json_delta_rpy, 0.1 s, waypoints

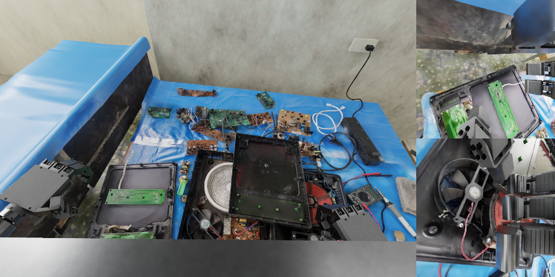R 229 -356 118, 16 32 -93, -96 29 -6, 0, tips -62 -84 119, -58 -90 114, -31 -92 92, -6 -90 64. L 295 414 213, -5 0 -100, 98 18 -5, 78, tips -58 69 138, -74 156 130, -52 182 130, -11 105 32. Base. Camera 59 0 790, 62 1 -78, 1 -100 -1

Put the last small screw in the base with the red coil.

{"right": {"position": {"x": -13.1, "y": -7.7, "z": -0.4}, "rotation": {"roll": 0.0, "pitch": 0.2, "yaw": 0.0}, "thumb": {"thumb_x": 0.1, "thumb_y": 0.0, "thumb_z": -0.1}, "index": {"index_x": 0.1, "index_y": 0.2, "index_z": -0.3}, "middle": {"middle_x": 0.0, "middle_y": 0.5, "middle_z": -0.9}, "ring": {"ring_x": 0.0, "ring_y": 0.0, "ring_z": -0.2}}, "left": {"position": {"x": 0.0, "y": -0.1, "z": 0.3}, "rotation": {"roll": -0.3, "pitch": -0.2, "yaw": -0.2}, "grip": 0.61, "thumb": {"thumb_x": 0.3, "thumb_y": 0.4, "thumb_z": -0.2}, "index": {"index_x": 0.5, "index_y": -0.9, "index_z": -0.1}, "middle": {"middle_x": 0.5, "middle_y": -0.9, "middle_z": 0.1}, "ring": {"ring_x": 0.0, "ring_y": 0.0, "ring_z": 0.1}}, "base": {"forward": 0.0, "left": -0.1, "turn_left": 0.0}}
